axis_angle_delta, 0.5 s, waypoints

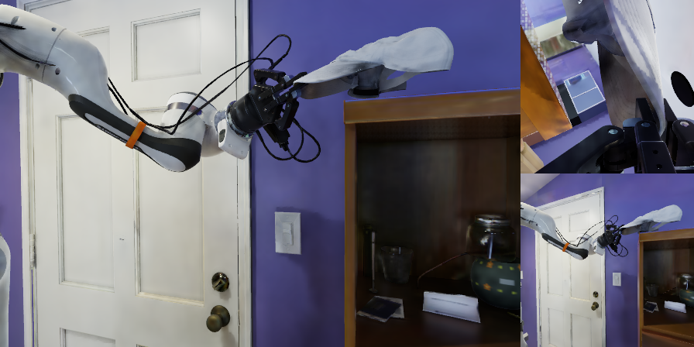R 334 -488 57, -24 -93 28, -25 33 91, 9. Camera -161 -715 -100, 84 54 -2, 54 -84 -1

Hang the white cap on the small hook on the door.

position: 2.6 19.3 -4.9; rotation: -0.52 -0.81 0.27 24.4; gripper: 0.0
